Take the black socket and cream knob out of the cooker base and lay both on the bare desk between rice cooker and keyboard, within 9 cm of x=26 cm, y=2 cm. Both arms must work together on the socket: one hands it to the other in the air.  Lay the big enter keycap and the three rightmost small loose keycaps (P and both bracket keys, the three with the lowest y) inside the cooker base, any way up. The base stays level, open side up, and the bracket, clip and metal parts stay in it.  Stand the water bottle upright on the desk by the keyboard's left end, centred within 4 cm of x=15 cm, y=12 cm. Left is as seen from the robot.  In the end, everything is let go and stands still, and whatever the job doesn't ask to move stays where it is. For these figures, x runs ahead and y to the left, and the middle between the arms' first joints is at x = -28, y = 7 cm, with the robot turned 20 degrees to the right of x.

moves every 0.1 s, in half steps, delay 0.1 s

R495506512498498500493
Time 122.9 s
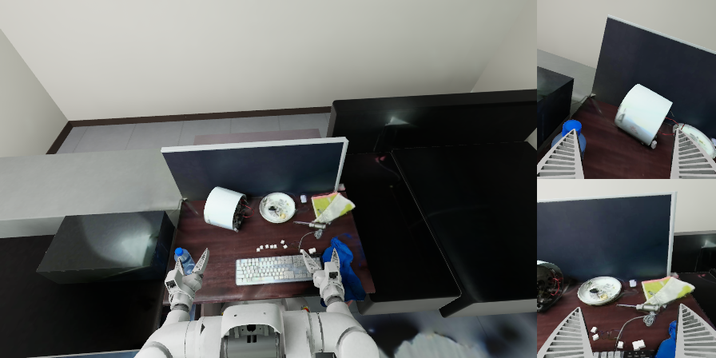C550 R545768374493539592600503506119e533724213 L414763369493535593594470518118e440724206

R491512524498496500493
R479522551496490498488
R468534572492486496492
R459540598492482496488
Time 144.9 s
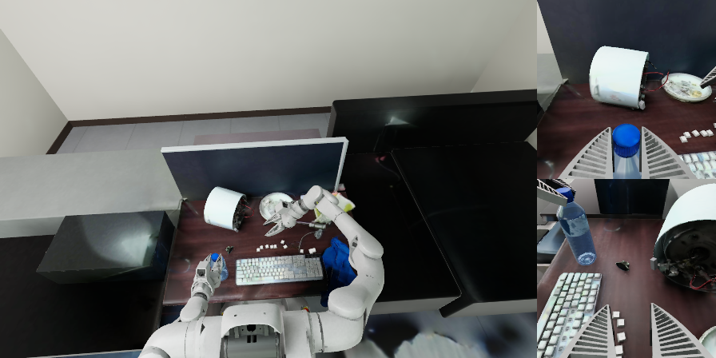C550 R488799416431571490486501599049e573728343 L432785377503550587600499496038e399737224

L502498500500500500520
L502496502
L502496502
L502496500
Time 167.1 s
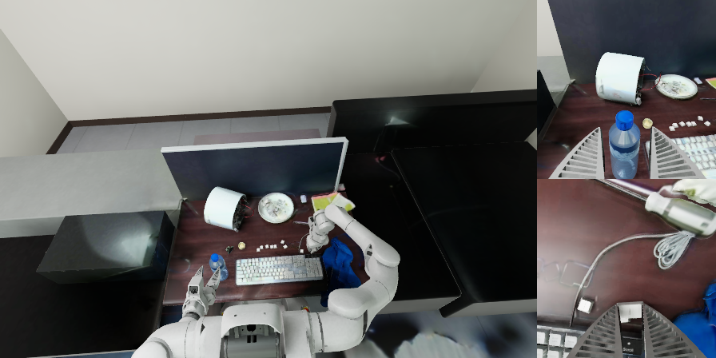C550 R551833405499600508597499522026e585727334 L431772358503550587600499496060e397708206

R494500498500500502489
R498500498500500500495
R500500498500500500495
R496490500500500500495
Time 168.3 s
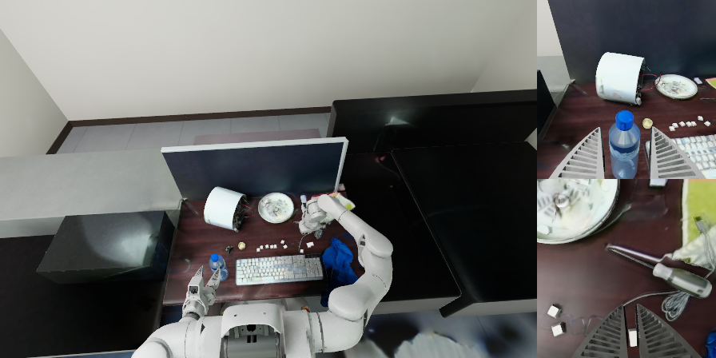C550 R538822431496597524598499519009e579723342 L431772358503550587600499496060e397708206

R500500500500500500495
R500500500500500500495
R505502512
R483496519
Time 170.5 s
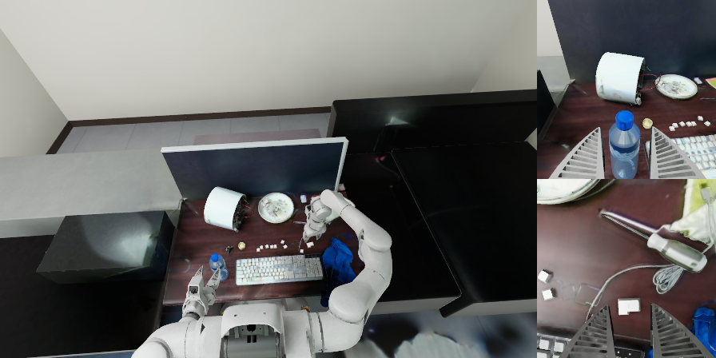C550 R547823415498600506597501526051e580718344 L431772358503550587600499496060e397708206

R498502496
R498502496
R498502496
R498502494
R498502494
R496502496
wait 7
R500510498500498500496
R500520498500496500500
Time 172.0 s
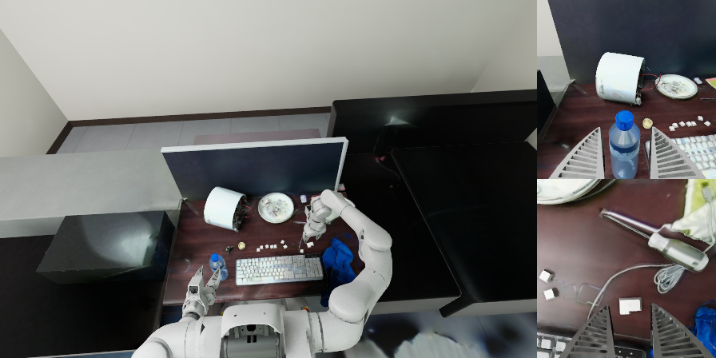C550 R546824414497600506597501526051e580718344 L431772358503550587600499496060e397708206

R504530498
R502534498
R502532498e496498504
R502528498e498494506
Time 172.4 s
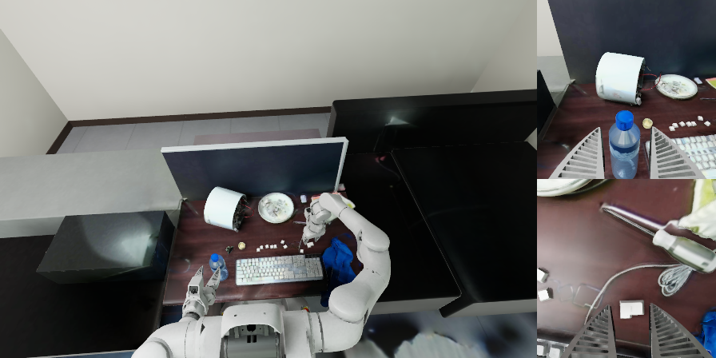C550 R547831412497600504596501527047e579720344 L431772358503550587600499496060e397708206

R501508514
R501506512
R504508506
R504506502
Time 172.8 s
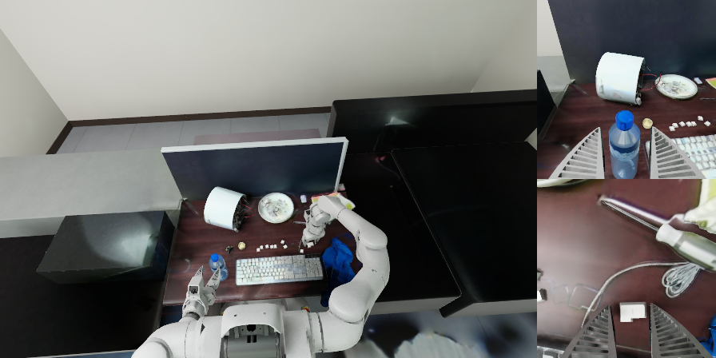C550 R546833414497600505596502527047e579719345 L431772358503550587600499496060e397708206

R504506500
R504506500e500488506
R504504502e500488506
R499494510
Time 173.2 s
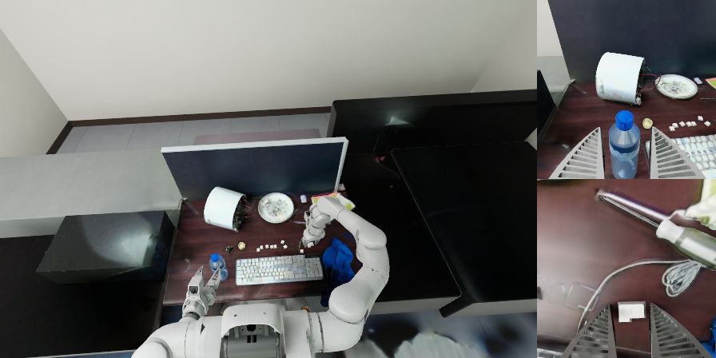C550 R547834413497600505596501527047e579719345 L431772358503550587600499496060e397708206

R500496506
R500496504
R500496504
R500498504
R500498504
R500498504
R500498504
R502496504
R502498502
R502498502
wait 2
R502500502
R504502502
R504502502
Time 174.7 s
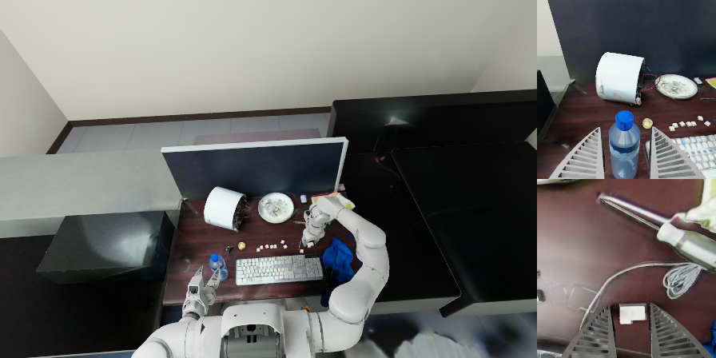C550 R546834414497600505596502527047e579718345 L431772358503550587600499496060e397708206

R504502502
R504502502
R504502500e500490506
R504502500e500490504
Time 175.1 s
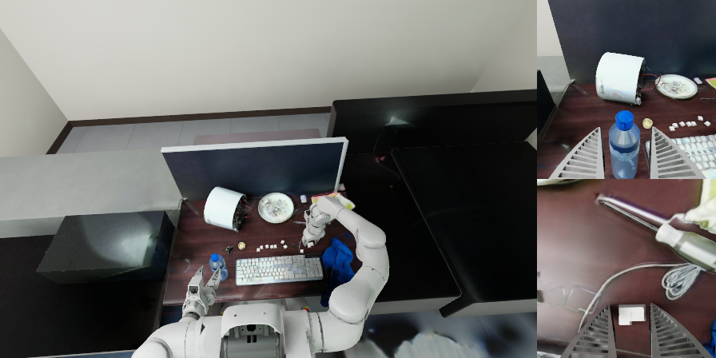C550 R547834414497600506596501527047e579718345 L431772358503550587600499496060e397708206

R500500500
R500500500
R496494496
R498494494
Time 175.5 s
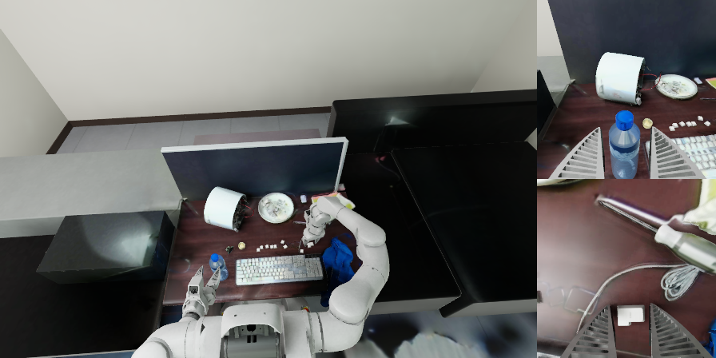C550 R547834414497600506596501527047e579717346 L431772358503550587600499496060e397708206

R498496496
hold
hold
hold
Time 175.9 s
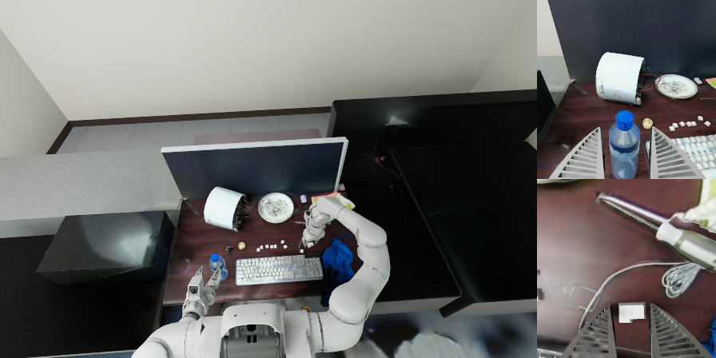C550 R547834413497600506596501527047e579717345 L431772358503550587600499496060e397708206

hold
R500500504500500500495
R502500506500500500495
R500500506500500500491
R504500502500500498491
R502500500500498498491
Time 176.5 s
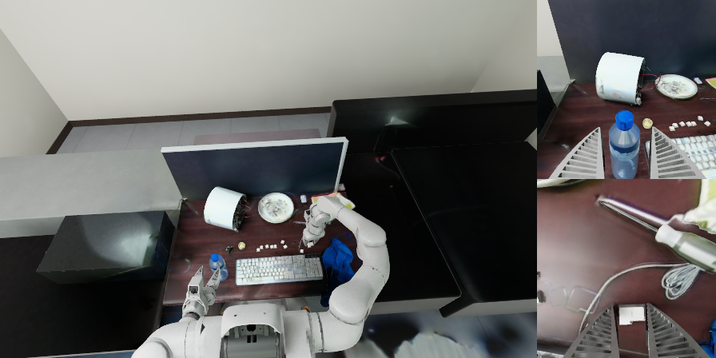C550 R547833414497600506596501527034e579717346 L431772358503550587600499496060e397708206

R500500500500498500491
R498502500500498500491
R504502500500500498491
R504502500500500498495
